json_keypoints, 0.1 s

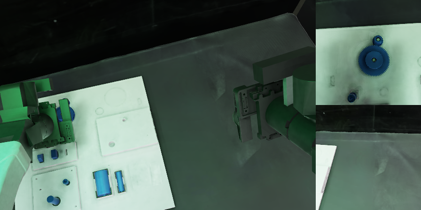R 340 -244 236, 76 1 -65, 1 -100 0, 73. L 490 179 66, 49 -4 -87, -13 -99 -2, 74. Camera 182 -7 757, 41 -11 -91, -31 -95 -2
{"right": {"points": [249.4, -245.3, 314.8, 339.6, -197.2, 236.5, 340.9, -290.6, 236.3]}, "left": {"points": [430.8, 184.2, 170.4, 483.7, 132.2, 65.0, 495.6, 225.4, 67.0]}}

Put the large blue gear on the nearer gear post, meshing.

{"right": {"points": [249.5, -245.3, 314.7, 339.4, -197.0, 236.2, 340.9, -290.5, 236.1]}, "left": {"points": [403.3, 187.1, 252.5, 453.7, 132.9, 147.1, 467.1, 225.4, 147.4]}}
